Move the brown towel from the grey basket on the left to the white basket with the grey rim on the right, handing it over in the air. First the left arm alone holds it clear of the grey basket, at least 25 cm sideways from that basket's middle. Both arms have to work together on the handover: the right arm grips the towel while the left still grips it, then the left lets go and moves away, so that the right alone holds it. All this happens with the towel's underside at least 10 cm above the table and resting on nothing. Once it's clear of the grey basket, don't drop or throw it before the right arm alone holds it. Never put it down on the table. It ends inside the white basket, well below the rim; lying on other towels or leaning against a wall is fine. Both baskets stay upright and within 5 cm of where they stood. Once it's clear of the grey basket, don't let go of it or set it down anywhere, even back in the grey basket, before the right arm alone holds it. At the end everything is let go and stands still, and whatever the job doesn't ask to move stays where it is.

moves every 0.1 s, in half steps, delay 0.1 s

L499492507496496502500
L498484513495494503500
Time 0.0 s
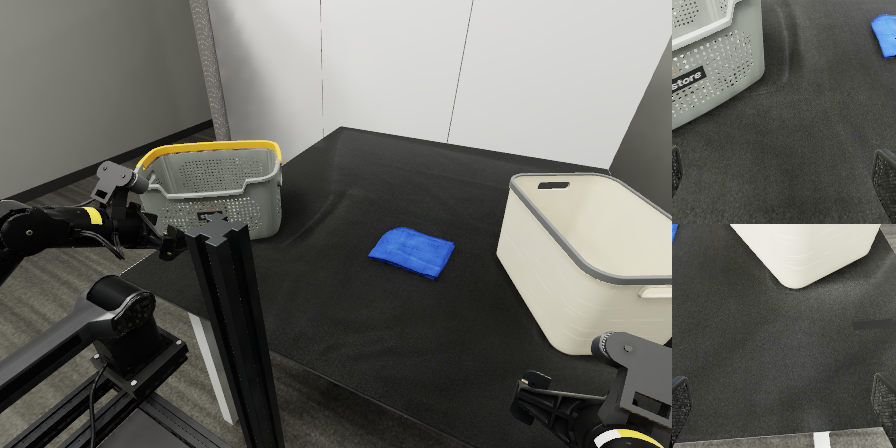C536 R569607303539560569586502449106 L424599379545553572585500447107

L497466533485486506500
L495450550479478507500
L491440586471468509500
L489438612467462511500
L484452637464460510500
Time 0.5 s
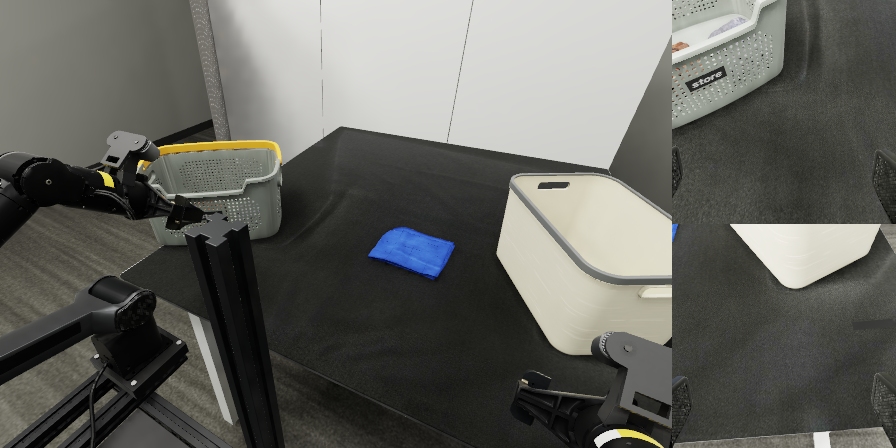C536 R569607303539560569586502449106 L424591388533564569591498458107

L477466650464460510500
L470490654465464507500
L469508652466466504500
L458530647468466503500
L449542643470466502500
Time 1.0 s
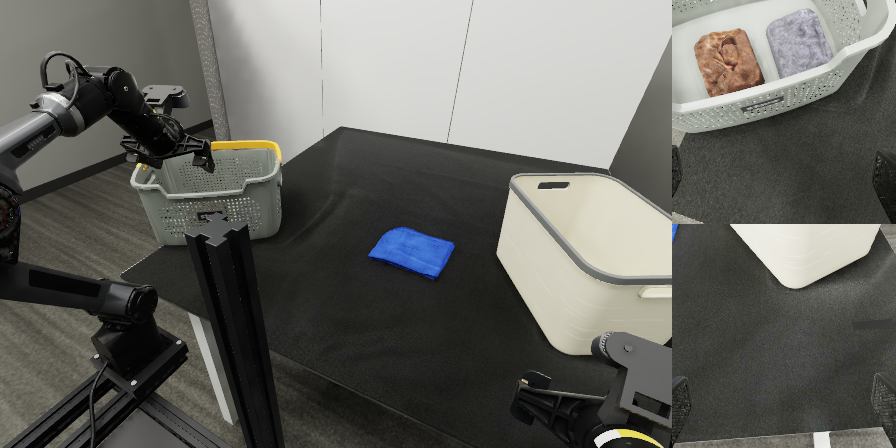C536 R569607303539560569586502449106 L419586419511582557599498484107

L440560636471468502500
L437568628474470502500
L440584618478476501500
L444594613482480500500
L458604604489484501500
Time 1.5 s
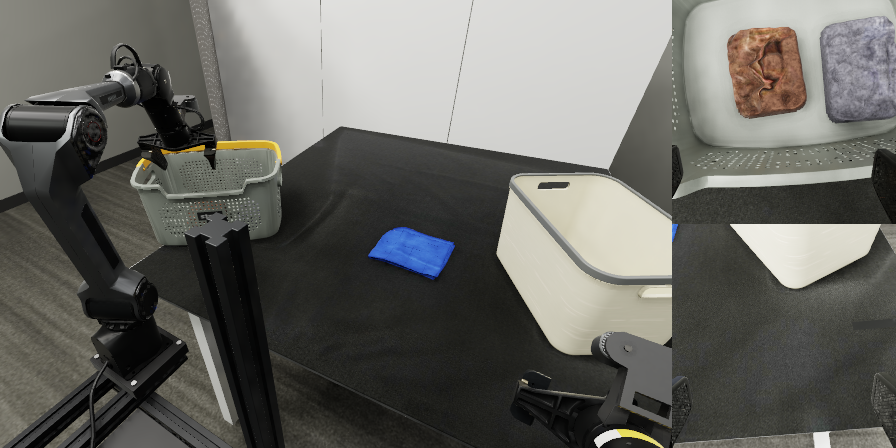C536 R569607303539560569586502449106 L408601445500592539600498504107

L467606601496488500500
L480596585500494500500
L486584573
L491560552
L496540539
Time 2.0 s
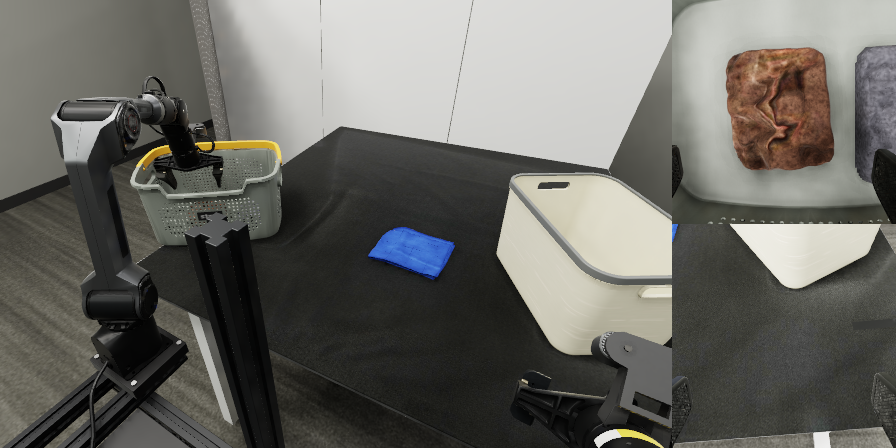C536 R569607303539560569586502449106 L403623460498595532600499510107

L495518525
L496506518
L496500514
L495498512
L497500511
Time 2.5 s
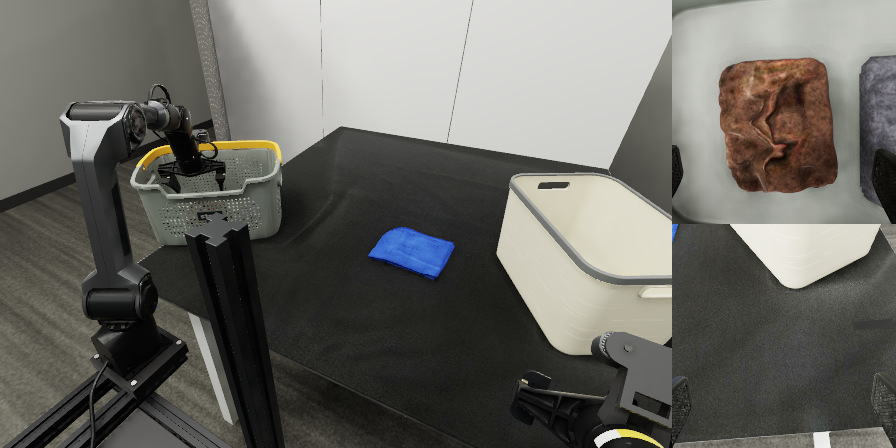C536 R569607303539560569586502449106 L403626463498594533600499510107

L497500511
L497500511
L497500511
L497500511
L496500509
L496500505
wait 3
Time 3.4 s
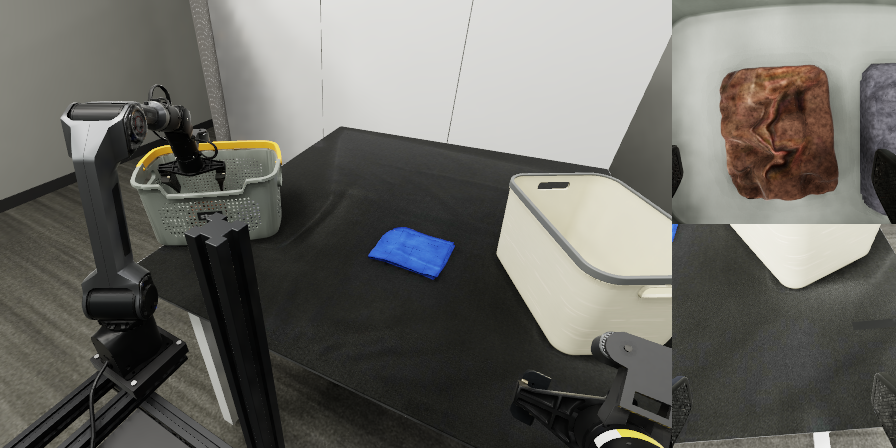C536 R569607303539560569586502449106 L402626464498594534599499510107

hold
L496510509500496500500
L493522517500494500500
L486548534500488500500
L482568548501484502500
L481580546501486502500
L485582540501488502500
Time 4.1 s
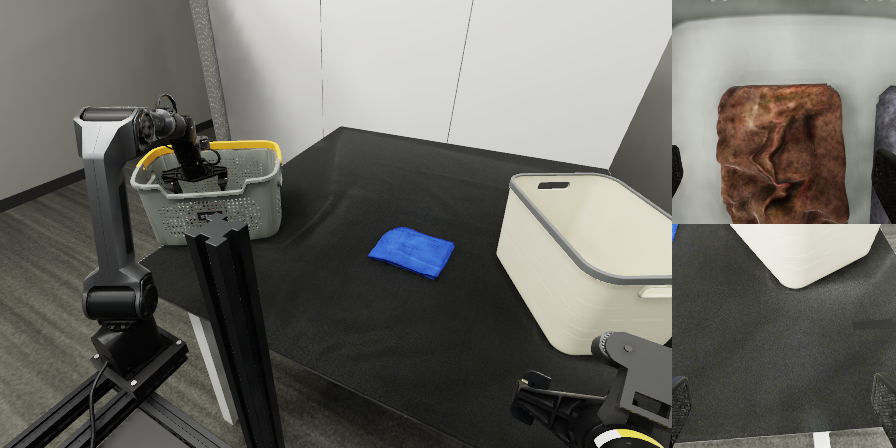C536 R569607303539560569586502449106 L400635470495594534599499517107

L491576525
L496568518
L498552510
L499542503
L498526496
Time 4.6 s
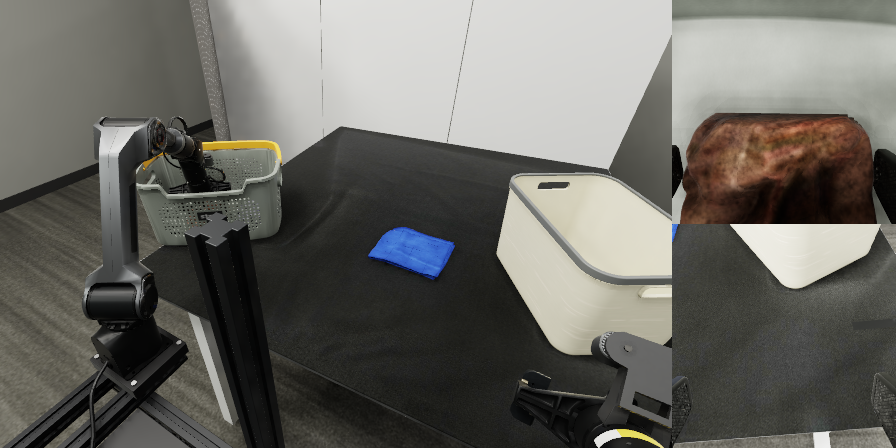C536 R569607303539560569586502449106 L399649475493593535598500521107

L500514496
L501506493497502499460
L501506493497502499460
L501506493497502499460
L503506494497500499460
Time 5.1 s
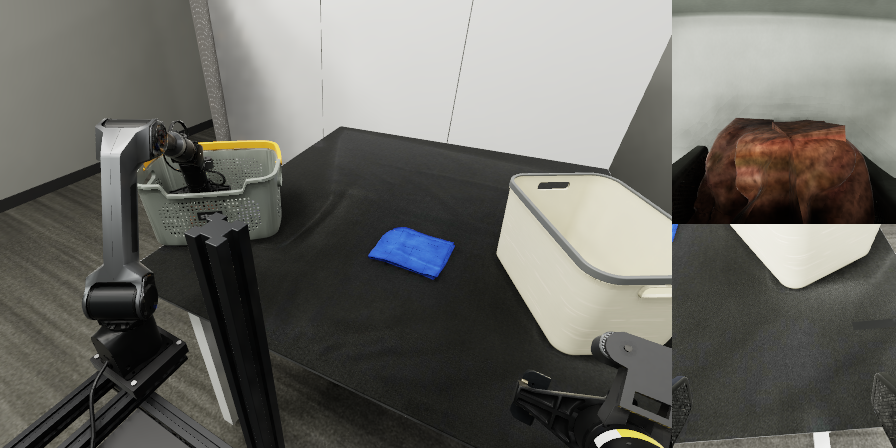C536 R569607303539560569586502449106 L398651475493593535598500521070

L505506493497500499460
L505506493497500499460
L505506493497500499460
L505506493497500499460
L505506493
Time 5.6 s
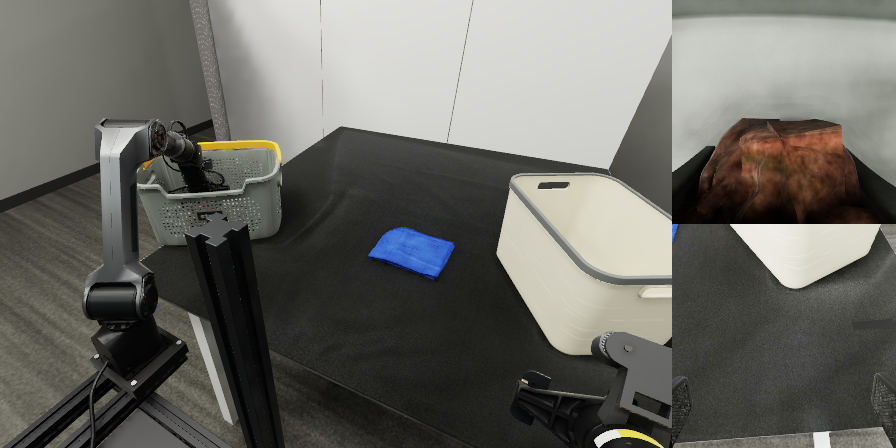C536 R569607303539560569586502449106 L397651475493593535598500521064

L505506493
L505506493
L503504494
L504504495
L506506494
L504504495
L503504494
L503504494
L503506494
L504504495
L504504495
L503504494
L504494495
L505482497
L509450500
L511420503
L520374508503498494490
L527342513511496490490
L534324509515494481490
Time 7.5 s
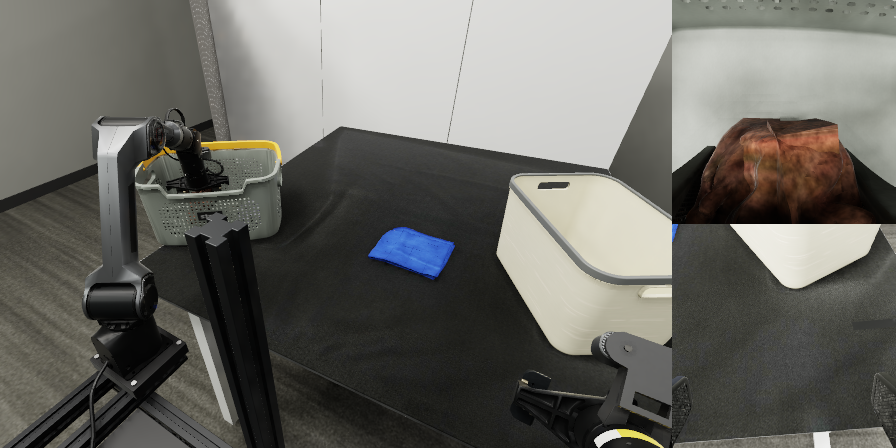C536 R569607303539560569586502449106 L398640475493594533597499522064

L540320504518494475490
L546322498522496468490
L549322494524496465490
L559336487523500463490
L567348481522504464490
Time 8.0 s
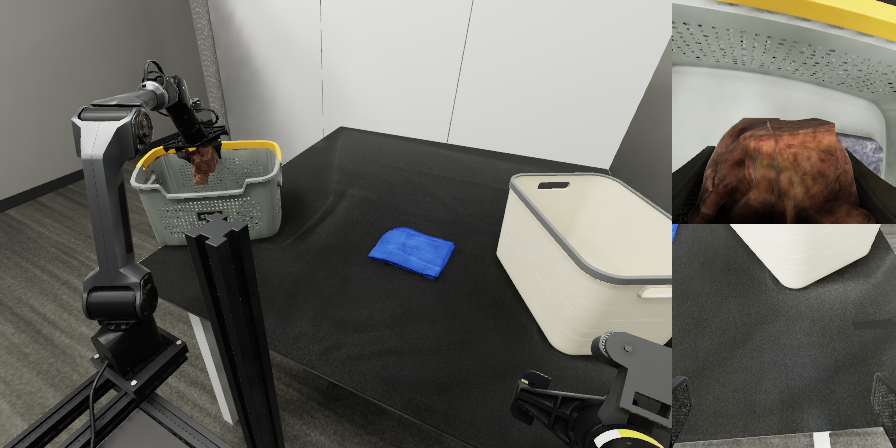C536 R569607303539560569586502449106 L407608478508589545594478526064

R495496507503498505500 L591382475516510462490
R488492515503496510500 L612410472511514460490
R473478535508490523500 L636446467505520459490
R461466555511486533500 L661470462501524459490
R444448577517482550500 L672488452495524457490
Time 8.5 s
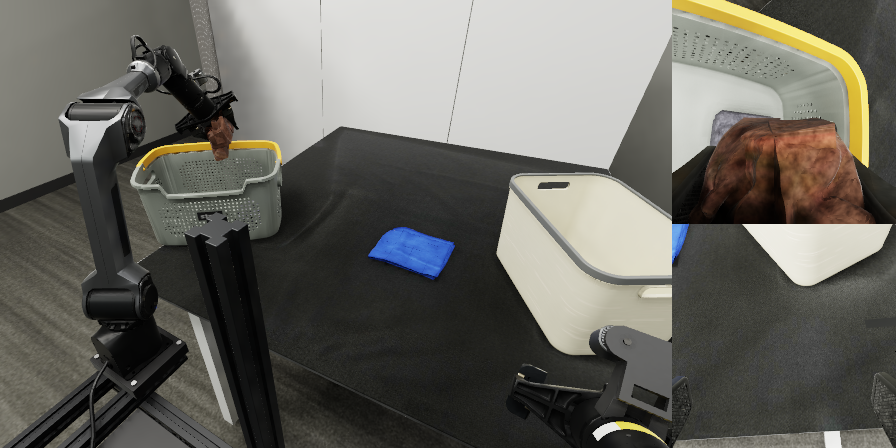C536 R567606306533562571588508452106 L426591474533580550586453519064

R430438591518482560500 L671492448494522458490
R422430600516484573500 L668490441493520456490
R419426604513486577500 L664486434490518455490
R420428606509490581500 L661482424487516455490
R423428606506492580500 L657480417486514456490
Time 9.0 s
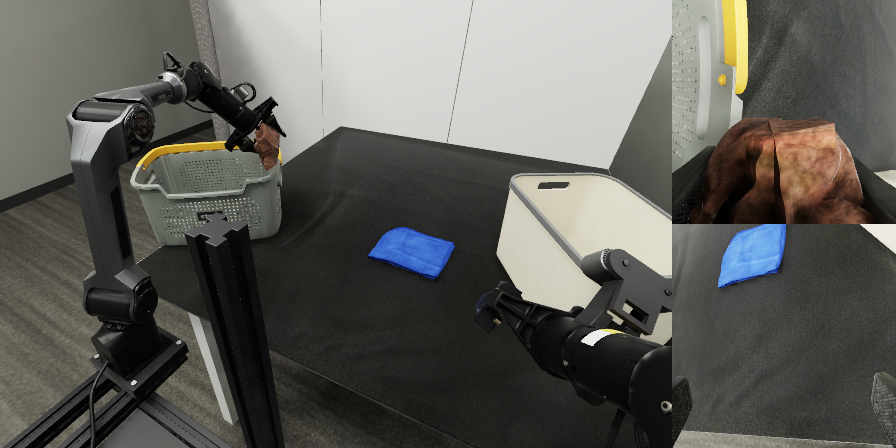C536 R552595324495562579579550465106 L460594462561571536572432514064

R427432606500496581500 L650480407481512456490
R430434607496500582500 L644480399478510458490
R434442607490504580500 L635482392473508458490
R438446610486508580500 L632482385471508459490
R441456610483510579500 L621484377466504461490
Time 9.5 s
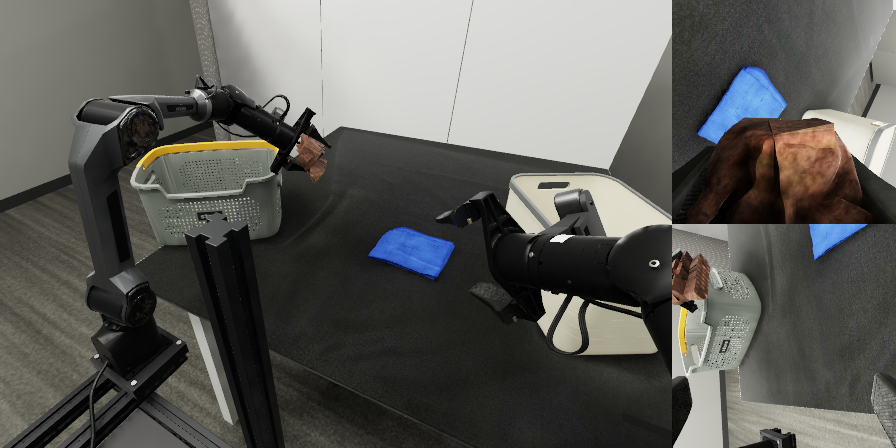C536 R537582345461552576541584464106 L489596442580557519553418523063

R443464614479512579500 L613486372462502463490
R446476612474514575500 L599490366458500468490
R448484611470516572500 L591496364456498471490
R455494599474516561500 L569498378461496478490
R462500586475516552500 L554498392464496483490
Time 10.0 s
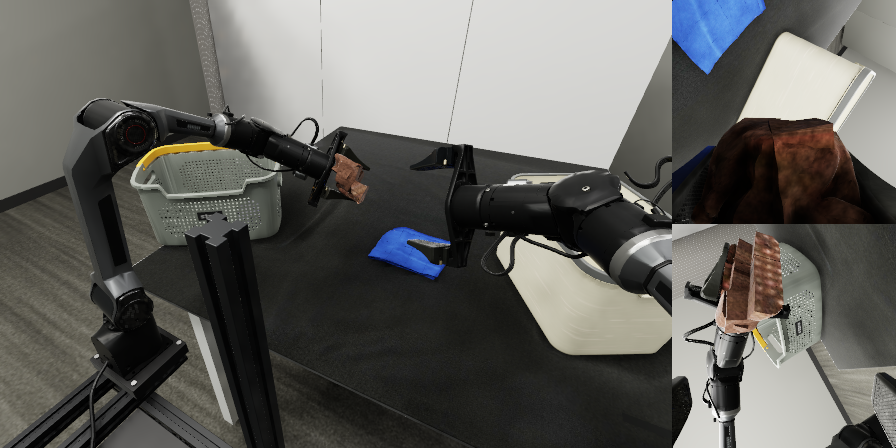C536 R525579367443540571492584446106 L511599415590544505537420548063

R474502561481512537500 L533492426475496486490
R482502543486508525500 L521488446483498489490
R491500525492504515500 L511484469492500493490
R494498514497502508500 L507480483499500494490
R497498508 L504478491502502495490
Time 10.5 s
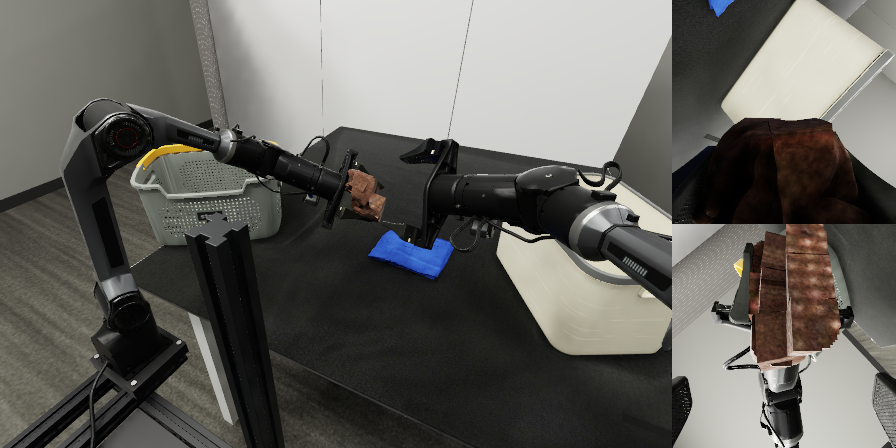C536 R520579377440536571472574438106 L516602403591541501531428562063

R498498505 L503478492503502494490
R498498505 L503478492503502494490
R500500504 L503478492503502494490
R500500504 L503478492503502494490
R500500504 L503478492504502495490
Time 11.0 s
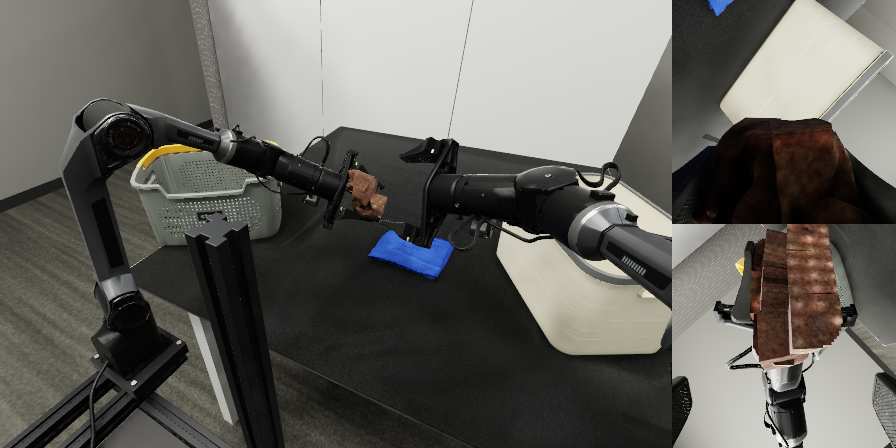C536 R520579377439536571471573439106 L516602403591540501531428562063

R500500504 L503478492504502495490
R500500504 L503478492504504495490
R500500504 L503480492502504495490
R500500504 L502478490502504495490
R500500504 L502478490502504495460
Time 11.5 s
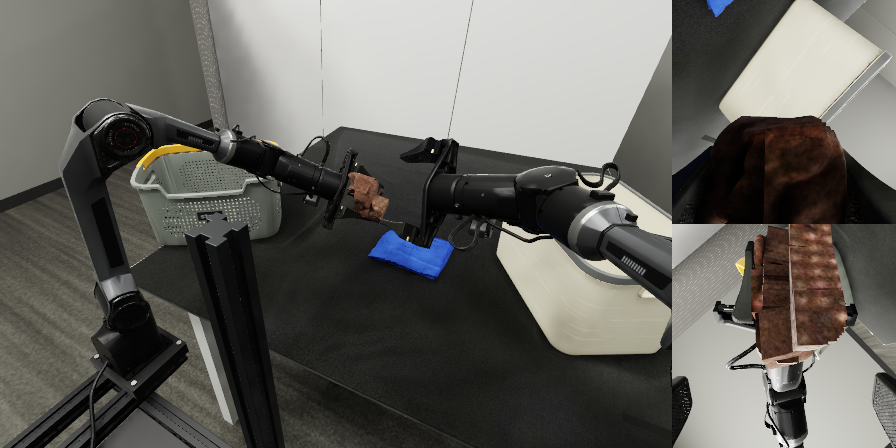C536 R520579377439535571470573438106 L516602403591540502531428562060

L503478492502504495460
L503480492504504495460
L502478490504504495460
L502478490504504495460
L503480492504504495460
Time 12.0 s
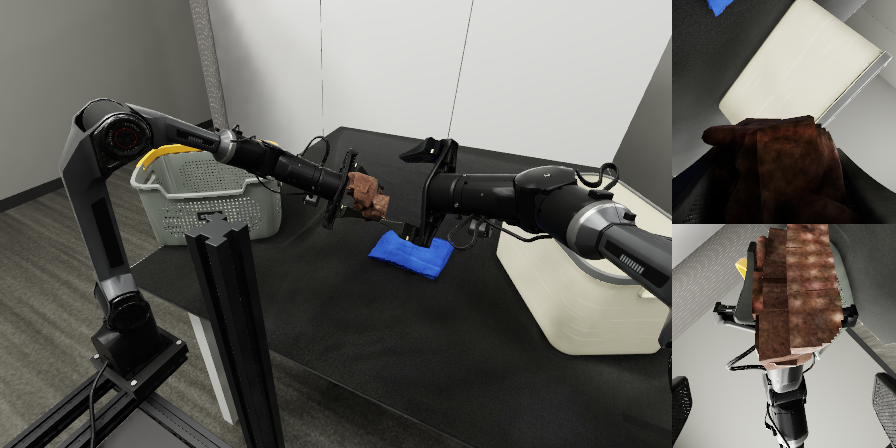C536 R520579378439535571470573438106 L516602403591540502530428562057

L503480492504504495460
L502478490504504495490
L503480492504504495490
L503480492504504495490
L502478490504504495490
L502478490504504495490
L503480492504504495490
L503480492504504495490
L502480490504504495490
L503478492504504495490
L503480492504504495490
L502480490504504495490
L502480490504504495490
L503480492504504495490
L503480492504504495490
L502480490504504495490
L502478490504504495490
L503480492504504495490
L503480492504504495490
L503480492504504495490
L502478490504504495490
L502478490504504495490
L503482492503504496490
L503484492503504496490
L503484492
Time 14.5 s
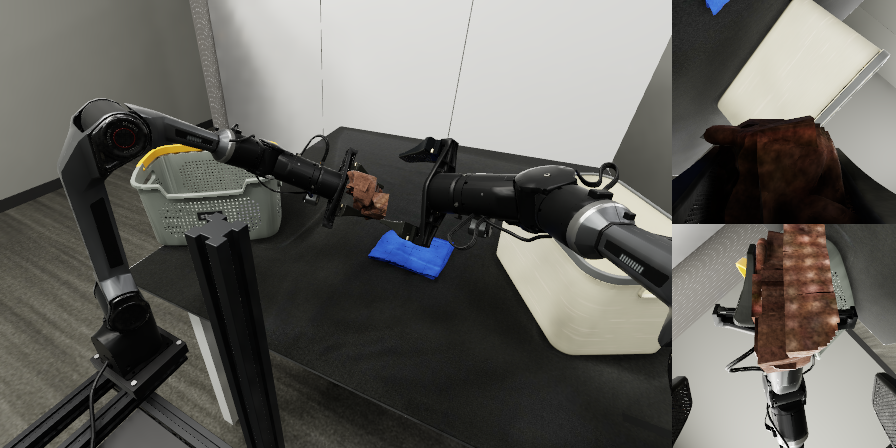C536 R520579378439535571470573439106 L516601403592540502530428562056

L503484492503504496490
L503484492503504496490
L503484492
R490506507 L503484492503504496490
R483514516 L503484492
R465526532 L503484492
R452534546 L503484492503504496490
R446536556 L503484492
R448532559 L503486492
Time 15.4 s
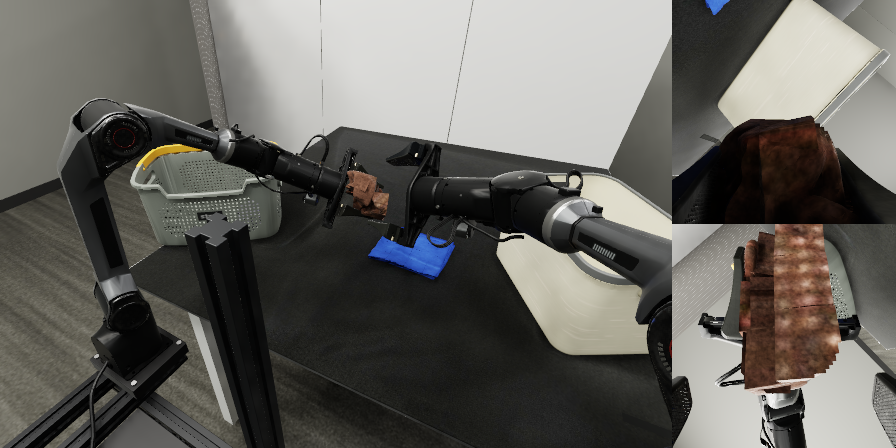C536 R514584384439536571470573438106 L516601403592540502530428562056

R459522547 L503488494
R469516535 L503492496
R483506518 L503494496
R490500507 L501496497
R496498500500500500460 L501496497
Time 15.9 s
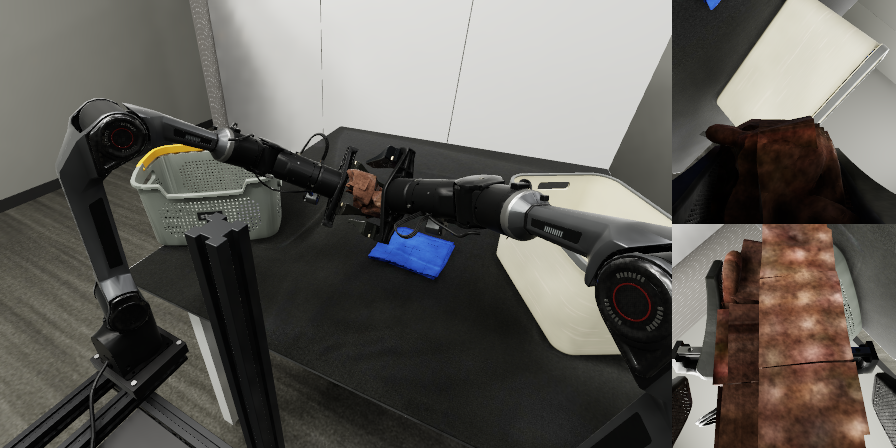C536 R508589392440536572470573439106 L516600403592539501530427561055

R495498498500500500460 L501496497
R494498497500498500460 L501496497
R495498496500498500460 L502496499
R496498497500498500460 L502496499
R495502496499498498460 L502496499
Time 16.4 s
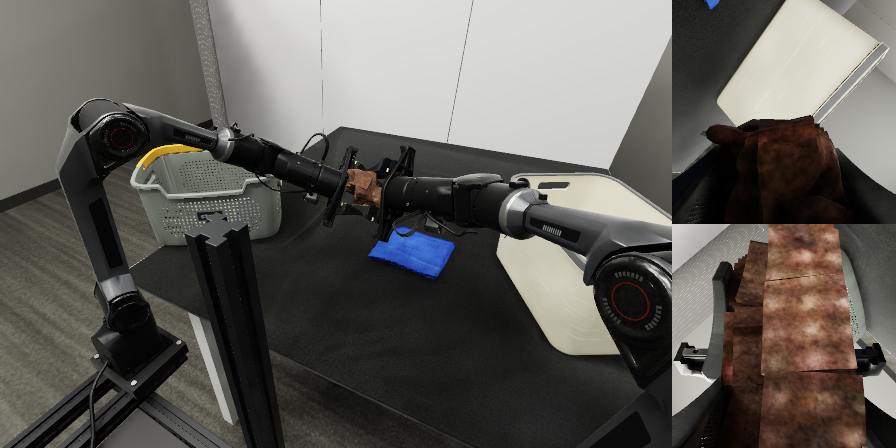C536 R508588393441535572469573439057 L516600402592539501530427561055

R497502495499498498460 L502496499
R497502495499498498460 L502496499
R495502496 L502496499
R497502495
R497502495
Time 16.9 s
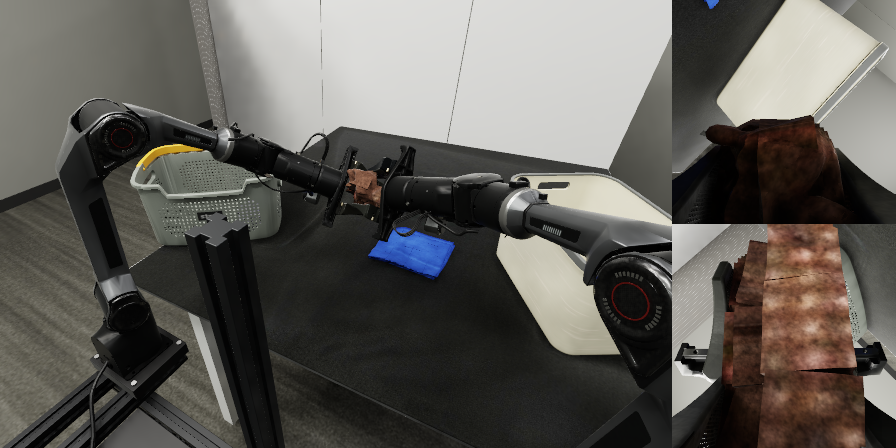C536 R508588393441535573468573439056 L516599402592539501530427561055

R497502495
R497502495
R497504495
R497504495
R497504495
R497504495
R495504496
R497504495
R497504495
R497504495
R497504495 L499500498500500500540
R497504495 L499500498500500500540
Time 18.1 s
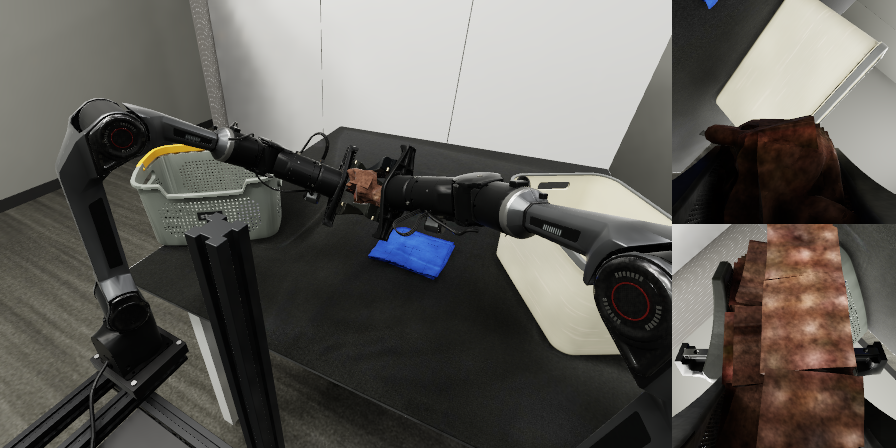C536 R508588393441535573468573439055 L517599402592539501530427561058

R497504495501498497460 L500500500500500500540
R498502496500498500460 L497504508500496500525
R498502496500498500460 L497504508500496500510
R498502496500498500460 L497504508
R498502496 L497504508
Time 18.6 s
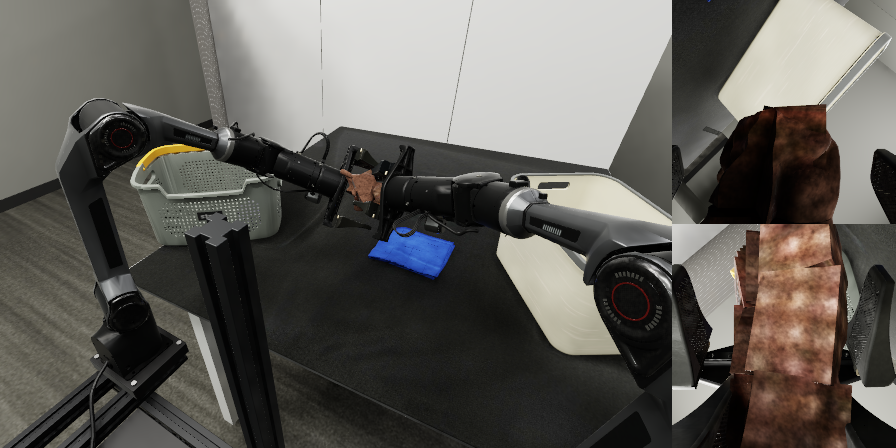C536 R508588393441536572470573439046 L517599401592538499531426559106

R498502496 L497504508496494502500
R498502496 L497504508496494502500
R498502496 L482496509496494500500
R498502496 L466490509496494500500
R504494503504496498490 L428474509497494499500
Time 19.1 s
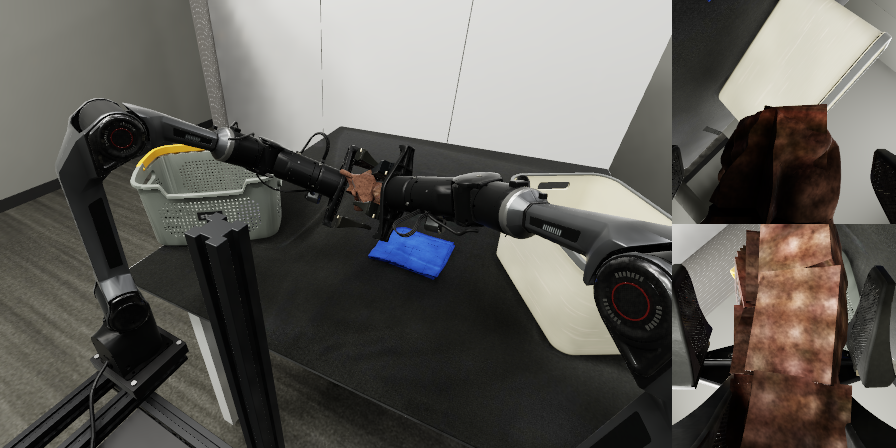C536 R508588393441536572471574439046 L516598401592538499531426559106

R512488510506496494490 L397462507
R532468522515492485490 L379460503
R550450535525486478490 L372470502494496506500
R579438542532480463490 L396486501495496507500
R601436542535476450490 L423496500492496506500
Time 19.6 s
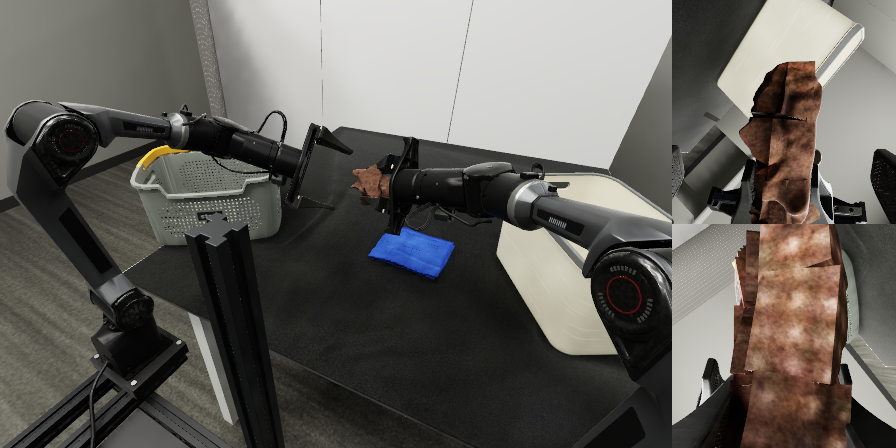C536 R512584395438535570481580443046 L497587402594535500529424558106

R628448532529478439490 L456508503494496506500
R643462522524480433490 L478514505493494504500
R655480506513484434490 L488518507493492504500
R660490495506488434490 L491518509493492504500
R663498484500492436490 L491518509493492504500
